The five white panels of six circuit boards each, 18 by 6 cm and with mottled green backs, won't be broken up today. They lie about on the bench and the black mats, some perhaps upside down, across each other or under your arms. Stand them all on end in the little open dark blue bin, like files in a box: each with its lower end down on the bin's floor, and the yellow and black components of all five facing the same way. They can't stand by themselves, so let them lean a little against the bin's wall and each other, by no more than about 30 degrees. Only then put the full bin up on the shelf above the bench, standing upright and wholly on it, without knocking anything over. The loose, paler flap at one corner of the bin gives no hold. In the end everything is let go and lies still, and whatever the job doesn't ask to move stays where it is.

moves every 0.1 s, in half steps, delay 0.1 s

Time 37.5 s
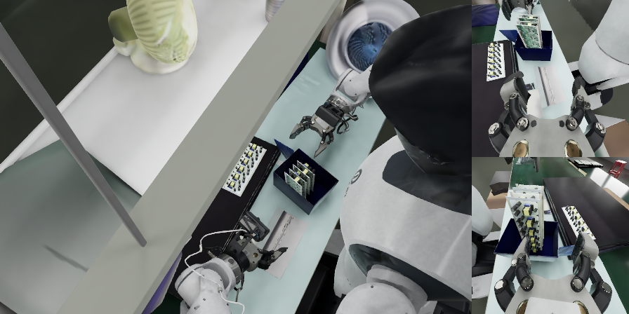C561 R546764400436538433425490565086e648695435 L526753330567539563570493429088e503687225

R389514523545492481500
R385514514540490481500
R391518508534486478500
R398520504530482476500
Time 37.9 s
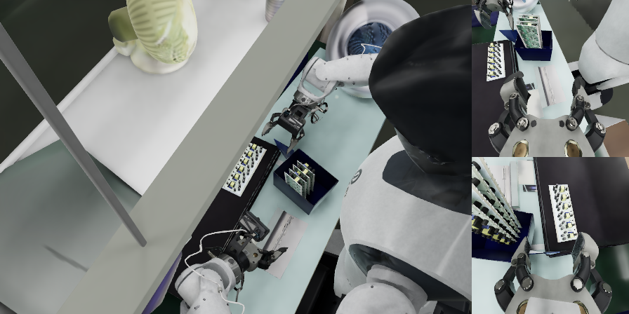C561 R526770404452568444418487555086e634709434 L526753330567539563570493429088e503687225

R425514502521484481500
R452508500513486486500
R479508508509492492500
R491500505
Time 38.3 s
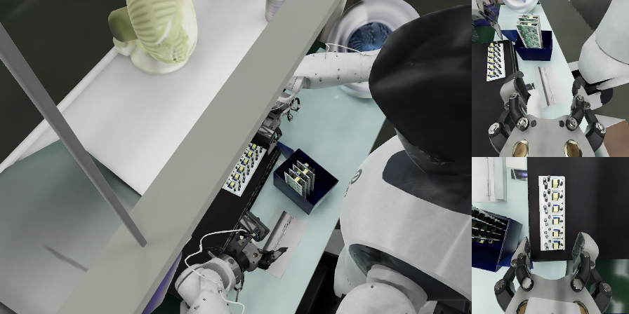C561 R516773404465578448412491546086e616711436 L526753330567539563570493429088e503687225

hold
hold
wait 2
R497514495
R494528490
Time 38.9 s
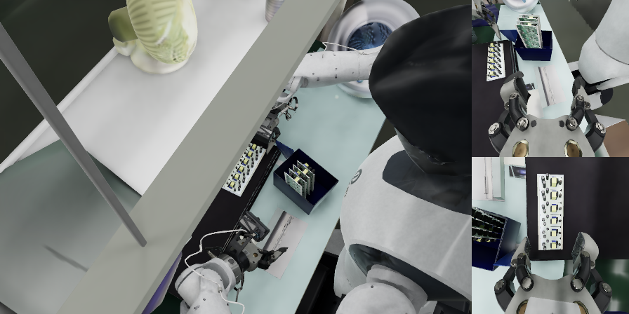C561 R515774404465579449412490546086e614710436 L526753330567539563571493429088e503687225

R495538484
R496540486e486498499
R498528489497500499493e487486505
R502514499499500498493
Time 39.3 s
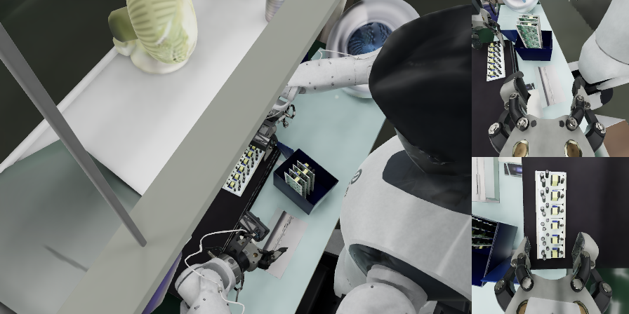C561 R514780400465578448411491545085e612711435 L526753330567539563571493429088e503687225

R499504505502500499460
R499504503502500499460
R498502501500500500460e497486506
R500502500500500500460e497486506
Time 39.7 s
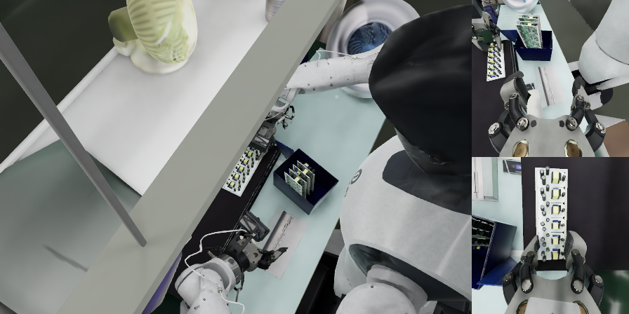C561 R514781401465578448411491545045e611710436 L526753330567539563571493429088e503687225

R502500503500500500460
R502500503500500500460
R501502502500500500460
hold
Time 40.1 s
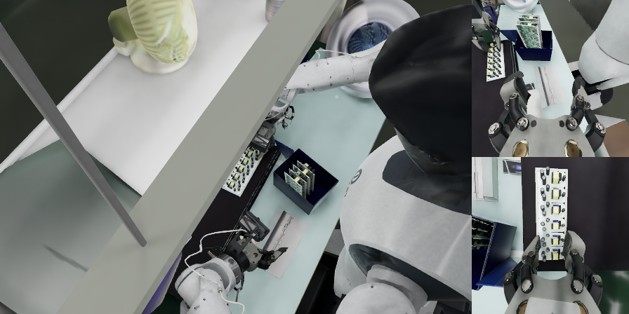C561 R514781401465578448411491545045e611709436 L526753330567539563571493429088e503687225

hold
hold
hold
R501492502
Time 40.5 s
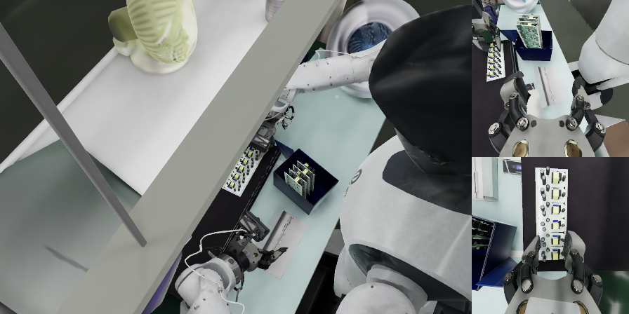C561 R514781401466578448411491545045e611709437 L526753330567539563571493429088e503687225

R501484502
R505466497491510496490
R508452493483520494490
R518450494471536487490e535466517
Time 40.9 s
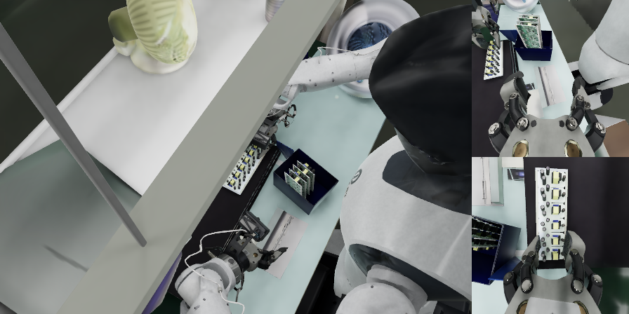C561 R515776401464576446415498553045e614706438 L526753330567539563571493429088e503687225

R527452491461546481490e548466516
R537458492459546477490
R540460489456548477490
R544464488456546472490
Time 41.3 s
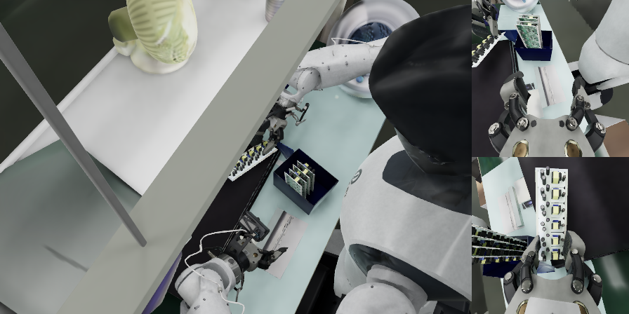C561 R521766399453564439441529575045e624700440 L526753330567539563571493429088e503687225

R550466490457544470490
R547464493459544469490
R548466495458544467490
R548466495457542465490
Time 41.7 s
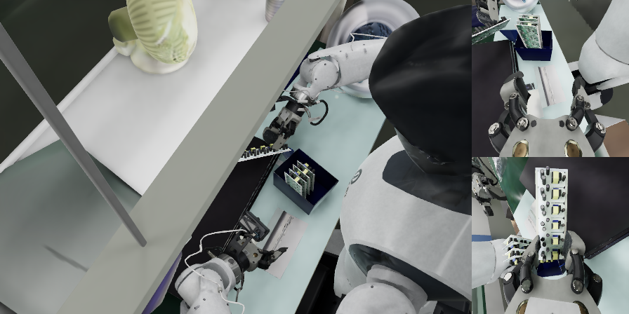C561 R530758398446555437478564574045e637693440 L526753330567539563571493429088e503687225

R549468497457542462490
R546466496457540462490
R546466496459538461490
R544468495460538459490
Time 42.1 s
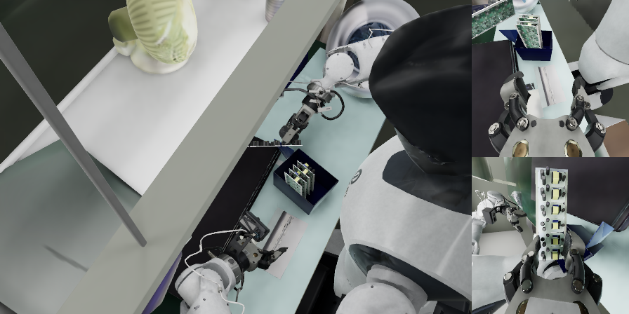C561 R539751398441551437520584550045e647685438 L526753330567539563571493429088e503687225

R541468495460538459490
R538466494459536457490
R535468496459536454490
R530466496462534455490
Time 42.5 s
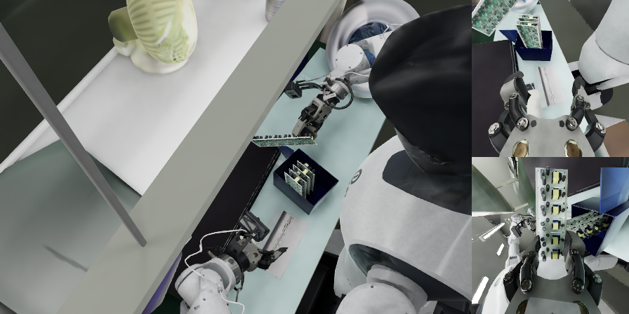C561 R547745397441552438558580511045e655678434 L526753330567539563571493429088e503687225

R525464499463534457490
R523466500464532454490
R522470501463532452490e510466490
R519474501465530451490e502470496
